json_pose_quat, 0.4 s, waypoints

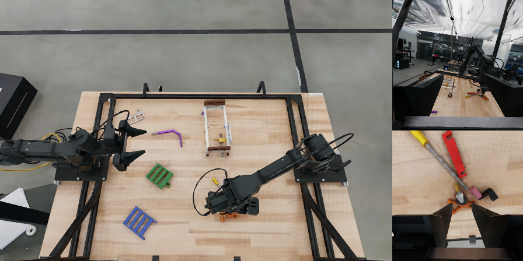R -175 -114 40, -13 1 -99, -13 -99 0, 35. L 20 206 243, 9 -98 16, -98 -7 17, 80. Camera -318 14 1017, 44 1 -90, 1 -100 0
{"right": {"position": [-0.175, -0.114, 0.040], "rotation": [0.003, -0.996, 0.064, 0.064], "gripper": 0.035}, "left": {"position": [0.020, 0.206, 0.243], "rotation": [0.559, 0.518, -0.393, 0.515], "gripper": 0.080}}

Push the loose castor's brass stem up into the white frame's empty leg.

{"right": {"position": [-0.178, -0.114, 0.021], "gripper": 0.032}}
